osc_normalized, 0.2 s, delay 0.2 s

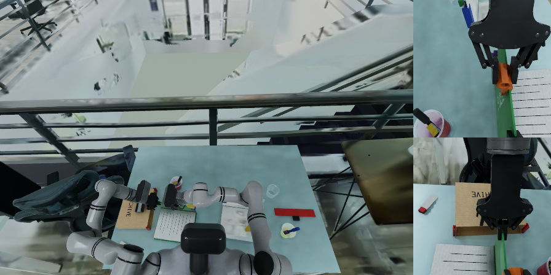R 298 167 230, 20 51 -83, 98 -10 17, 20. L 302 246 195, 10 -51 -85, -98 10 -17, 3. Camera -72 -48 1233, 62 4 -78, 2 -100 -3

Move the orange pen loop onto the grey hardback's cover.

[-0.009, -0.065, 0.114, 0.000, 0.000, 0.000, 1.00, 0.001, 0.002, -0.001, 0.000, 0.000, 0.000, 1.00]
